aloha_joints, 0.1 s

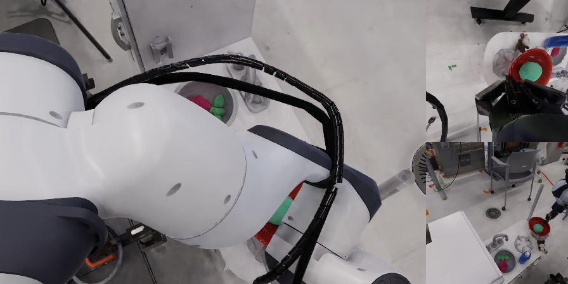R joints -12 83 -17 -66 49 132 -53, 609 -218 110, 1 31 -95, 0 95 31, 8. Camera 415 -243 981, 13 31 -94, 92 -38 0
[-0.214, 1.447, -0.291, -1.144, 0.850, 2.310, -0.928, 0.09]

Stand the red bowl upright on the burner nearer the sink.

[-0.011, 1.327, -0.256, -1.408, 0.966, 2.460, -0.925, 0.00]
